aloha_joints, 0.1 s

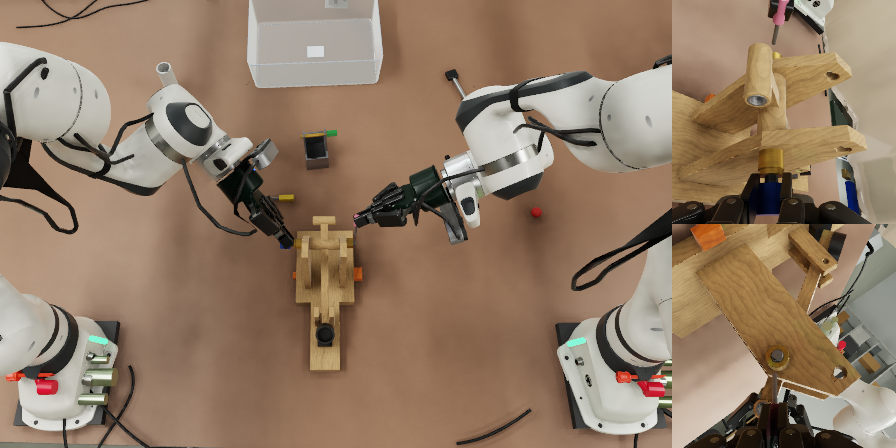R joints 88 3 -42 -151 109 120 65, 216 -51 198, -26 89 -37, -82 -1 57, 9. L joints -41 10 -2 -141 -72 117 87, 188 94 162, -61 -60 -51, -65 2 76, 20. Camera -239 -15 1154, 42 1 -91, 0 -100 -1
[-0.713, 0.172, -0.035, -2.455, -1.262, 2.033, 1.524, 0.23, 1.540, 0.051, -0.731, -2.632, 1.908, 2.100, 1.139, 0.10]

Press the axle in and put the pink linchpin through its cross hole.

[-0.726, 0.174, -0.044, -2.443, -1.262, 2.055, 1.510, 0.00, 1.538, 0.051, -0.732, -2.633, 1.908, 2.094, 1.135, 0.00]
